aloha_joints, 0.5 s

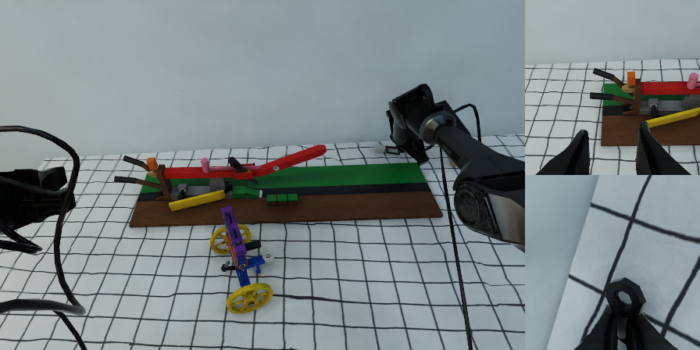R joints 7 152 -138 -23 56 90, 617 -296 17, 47 -29 -84, -87 -34 -37, 5. L joints 1 40 -41 0 29 0, 264 293 293, 89 0 -45, -1 -100 -1, 24. Camera -9 26 550, 72 3 -70, 0 -100 -5
[0.012, 0.701, -0.712, -0.002, 0.514, -0.002, 0.24, 0.117, 2.649, -2.413, -0.400, 0.974, 1.566, 0.05]

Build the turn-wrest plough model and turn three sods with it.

[-0.193, 0.995, -0.977, 0.063, 0.567, -0.348, 0.23, 0.139, 2.549, -2.404, -0.275, 1.021, 1.477, 0.02]
